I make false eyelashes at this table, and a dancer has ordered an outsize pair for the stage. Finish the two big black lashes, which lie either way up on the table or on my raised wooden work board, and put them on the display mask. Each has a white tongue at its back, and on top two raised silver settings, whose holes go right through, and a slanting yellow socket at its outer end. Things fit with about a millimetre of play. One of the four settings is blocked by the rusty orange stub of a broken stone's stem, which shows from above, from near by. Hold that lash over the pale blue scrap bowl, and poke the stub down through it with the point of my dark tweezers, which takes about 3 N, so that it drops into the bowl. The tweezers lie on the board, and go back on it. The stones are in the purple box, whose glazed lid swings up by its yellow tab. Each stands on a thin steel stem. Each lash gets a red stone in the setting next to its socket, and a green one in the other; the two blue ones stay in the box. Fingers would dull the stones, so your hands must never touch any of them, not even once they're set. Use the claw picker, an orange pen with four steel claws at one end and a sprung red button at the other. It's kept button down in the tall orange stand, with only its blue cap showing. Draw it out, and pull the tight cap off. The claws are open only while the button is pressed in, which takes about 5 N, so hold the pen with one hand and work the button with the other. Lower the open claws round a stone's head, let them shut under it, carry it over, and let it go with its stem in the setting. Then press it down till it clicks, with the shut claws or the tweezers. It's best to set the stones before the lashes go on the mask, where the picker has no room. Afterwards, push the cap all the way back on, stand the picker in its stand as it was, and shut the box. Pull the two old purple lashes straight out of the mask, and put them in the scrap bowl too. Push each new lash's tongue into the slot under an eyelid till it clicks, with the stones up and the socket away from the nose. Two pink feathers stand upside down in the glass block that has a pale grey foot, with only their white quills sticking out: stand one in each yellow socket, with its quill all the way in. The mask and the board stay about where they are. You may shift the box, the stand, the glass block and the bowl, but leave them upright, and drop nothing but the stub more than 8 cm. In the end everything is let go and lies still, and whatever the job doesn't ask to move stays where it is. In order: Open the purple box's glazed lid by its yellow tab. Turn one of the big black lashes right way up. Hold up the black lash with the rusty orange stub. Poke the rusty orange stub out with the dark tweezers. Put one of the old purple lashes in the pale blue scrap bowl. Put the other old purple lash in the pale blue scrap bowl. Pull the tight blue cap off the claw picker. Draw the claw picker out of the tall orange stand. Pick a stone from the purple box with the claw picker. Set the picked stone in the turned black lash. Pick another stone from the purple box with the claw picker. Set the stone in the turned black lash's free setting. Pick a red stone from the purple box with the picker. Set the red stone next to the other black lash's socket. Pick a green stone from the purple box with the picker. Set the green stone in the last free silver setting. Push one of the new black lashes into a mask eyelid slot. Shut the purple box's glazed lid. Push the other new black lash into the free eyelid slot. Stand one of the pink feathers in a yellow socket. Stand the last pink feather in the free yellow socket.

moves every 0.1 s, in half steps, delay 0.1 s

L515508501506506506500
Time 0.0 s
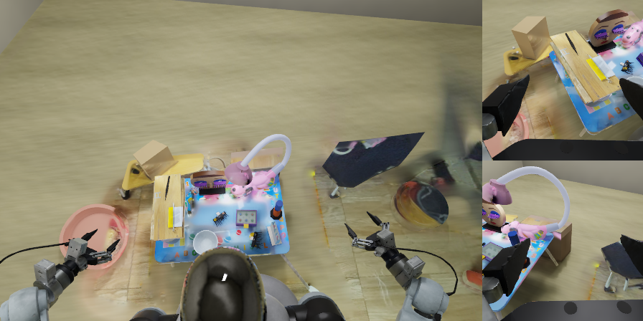C562 R596744327456524586588493547092e584737183 L378743309531555578594498465092e387711169

L532516502514512512500
L551526502520518517500e525498481
L561528505521520520500e526500483
L568534503520520521500
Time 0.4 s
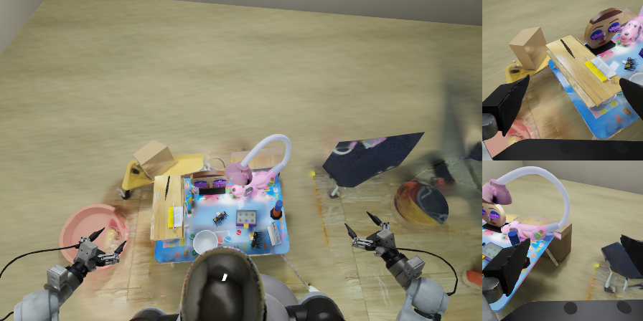C562 R596744327456524586588493547092e584737183 L385747310533549581589513456092e390712167

L573530504523520520500
L547516501514512510500
L545514502512512511500
L556520505519516519500
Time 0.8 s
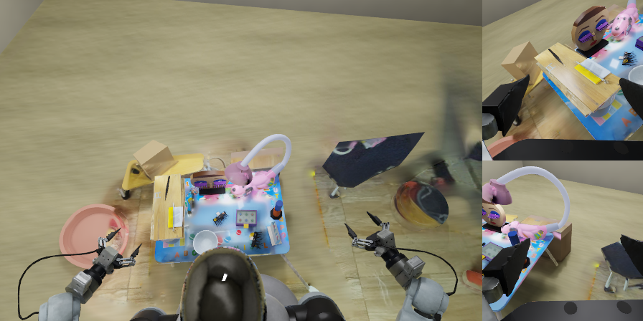C562 R596744327456524586588493547092e584737183 L396753310536543583581529449092e395714165

L549518503514512510500
L551516502514512510500
L558520504518514517500
L558516502514512512500
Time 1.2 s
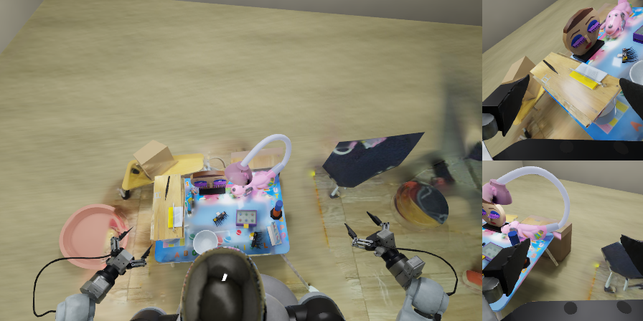C562 R596744327456524586588493547092e584737183 L405757311540538584571545446092e398717164

L556516505514512512500
L563520505516514516500
L560516503514514512500
L562514503514514512500
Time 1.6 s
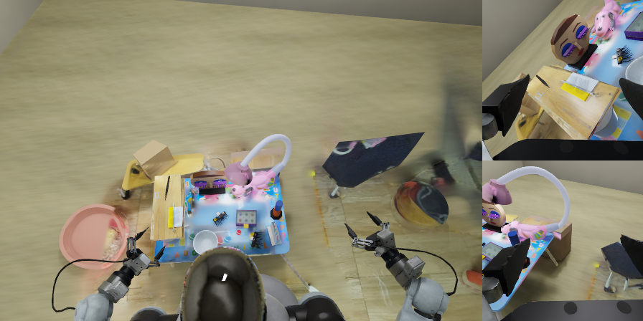C562 R596744327456524586588493547092e584737183 L417762311544534583560558445092e401720164

L567520505515512514500
L565516506514512512500
L565516506515512514500
L567520505516514516500
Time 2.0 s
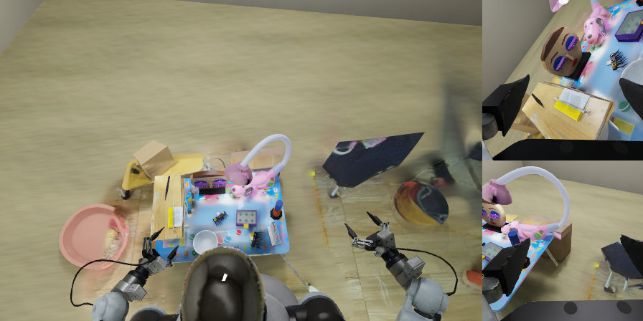C562 R596744327456524586588493547092e584737183 L429767312548531582548570446092e404726164

L569516505515514514500
L568518507515512514500
L570518507515512514500
L568518507515512514500
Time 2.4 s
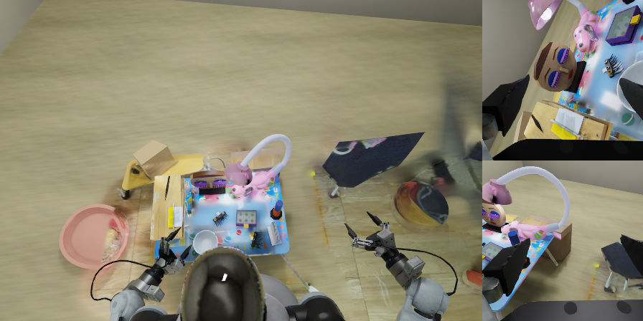C562 R596744327456524586588493547092e584737183 L442772313552528581533580451092e409733166

L566522508515512514500
L568526507515512514500e499528517
L563524507513512515500e487522519
L563528507512514517500
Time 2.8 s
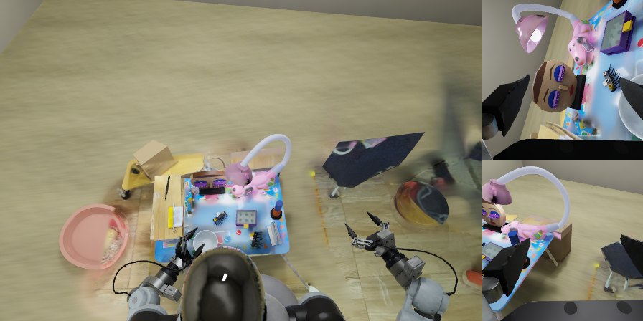C562 R596744327456524586588493547092e584737183 L455776315556526579519589458092e412739168

L564528510514514518500
L556524509513512515500
L558526508513512515500e486528528
L563532511514514518500e481532533
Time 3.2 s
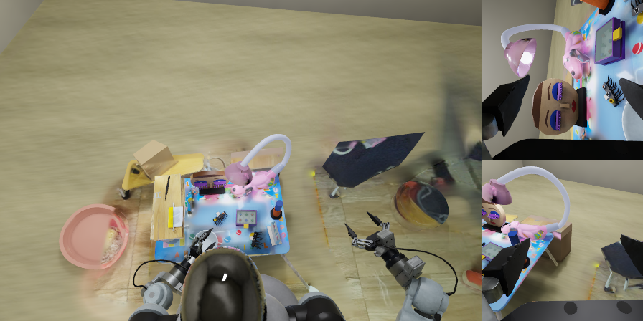C562 R596744327456524586588493547092e584737183 L467782317560525576503594466092e412745173

L553528508511512515500
L550528511512512517500
L555534514515514520500
L544526511511510513500
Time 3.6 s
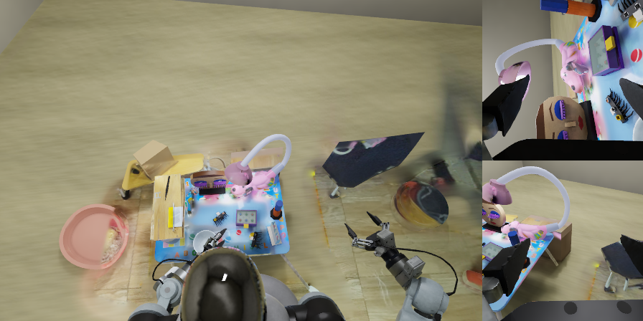C562 R596744327456524586588493547092e584737183 L478788319563527573486596477092e410751179

L542530512511512515500
L551536515516516524500
L537526511511510515500
L535528510511512515500
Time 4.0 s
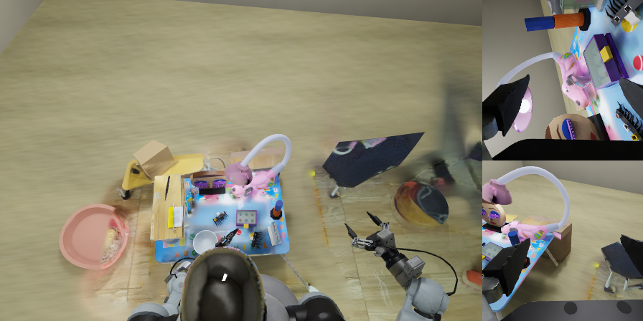C562 R596744327456524586588493547092e584737183 L487794322566528570472595488092e410758186

L541538516516516522500e485530549
L529528512509510516500
L526526508509510514500
L528528510512512517500
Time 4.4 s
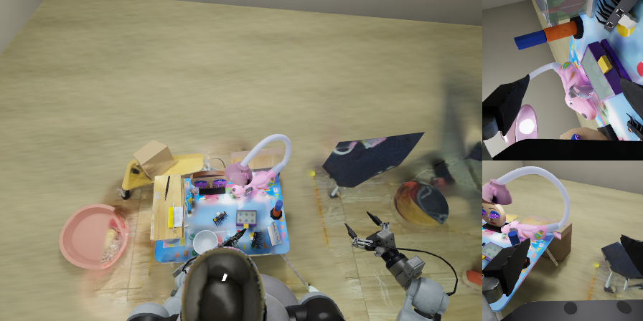C562 R596744327456524586588493547092e584737183 L494799324568531566460592499092e408762193

L525528513511510515500
L515518506505506509500
L512516504505506509500
L513516506506506511500
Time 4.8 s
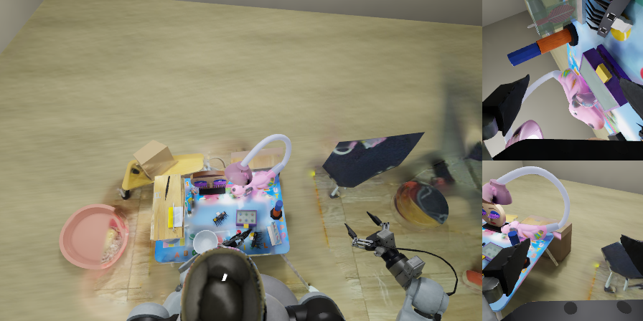C562 R596744327456524586588493547092e584737183 L498803326569533564452587508092e407765199

L513516506505506509500
L510514505504506507500
L508512504504504505500
L507510502504504505500
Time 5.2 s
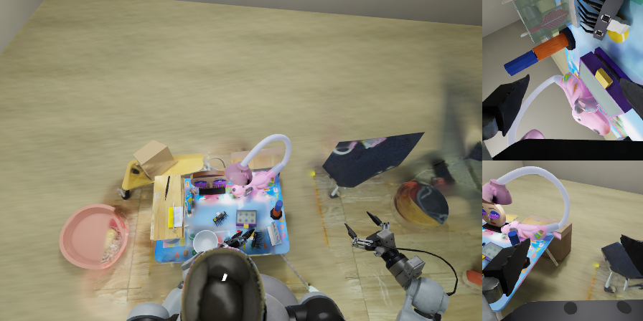C562 R596744327456524586588493547092e584737183 L500805328570534563447584513092e407767202

L507510502504504505500
L506510504504502505500
L505510503502502506500
L504506501
